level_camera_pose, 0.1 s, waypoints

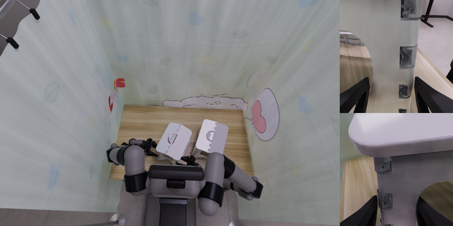R 69 1221 316, -92 10 38, 40 15 91, 41. L -68 1255 381, 89 17 -42, -40 -14 -90, 47. Camera 1350, 1 87 49, 100 -1 0
R517805329408510538540515591041 L483814345589517458460486410047

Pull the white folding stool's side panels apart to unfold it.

R519805330409510540541515590035 L481813347590518460462487408043
